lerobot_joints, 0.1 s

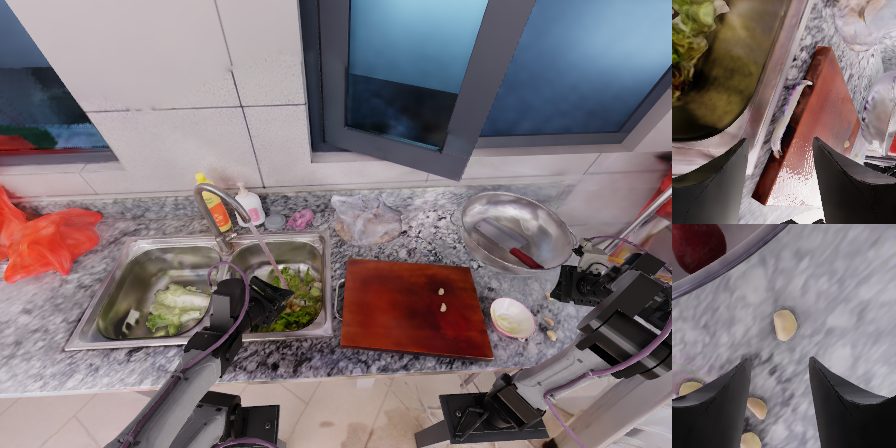R joints -56 101 66 -27 -26 -38, 264 -604 58, 60 -10 -80, -19 -98 -2, 43. L joints -11 52 22 -4 12 -64, 267 190 109, 75 -36 -55, 34 -50 80, 49. Camera -88 65 802, 66 -3 -75, -5 -100 -1
{"right_j1.pos": -55.8, "right_j2.pos": 101.4, "right_j3.pos": 65.6, "right_j4.pos": -26.6, "right_j5.pos": -25.8, "right_j6.pos": -38.2, "right_grip.pos": 50, "left_j1.pos": -11.1, "left_j2.pos": 52.0, "left_j3.pos": 21.7, "left_j4.pos": -3.7, "left_j5.pos": 12.1, "left_j6.pos": -64.4, "left_grip.pos": 56}

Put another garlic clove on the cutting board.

{"right_j1.pos": -55.8, "right_j2.pos": 101.5, "right_j3.pos": 65.6, "right_j4.pos": -26.2, "right_j5.pos": -25.6, "right_j6.pos": -37.9, "right_grip.pos": 50, "left_j1.pos": -11.1, "left_j2.pos": 52.0, "left_j3.pos": 21.7, "left_j4.pos": -3.7, "left_j5.pos": 12.1, "left_j6.pos": -64.4, "left_grip.pos": 57}
